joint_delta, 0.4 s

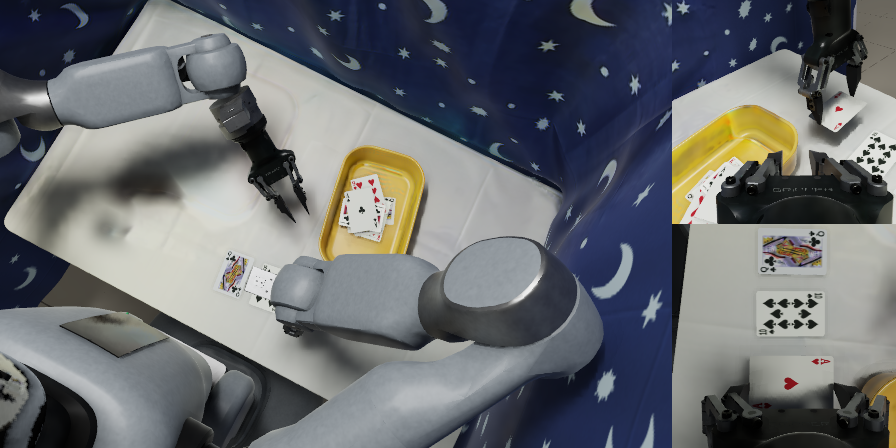R joints 44 66 -122 131 76 -34 9, 233 -134 59, 2 7 -100, 99 13 3, 85. L joints 17 -56 38 -81 -22 -7 74, 365 -59 126, -41 -72 -57, -80 58 -16, 28. Camera 192 -219 1152, 18 9 -98, 45 -89 0

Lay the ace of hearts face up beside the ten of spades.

R469534480474512528529497 L500500500500500500500501
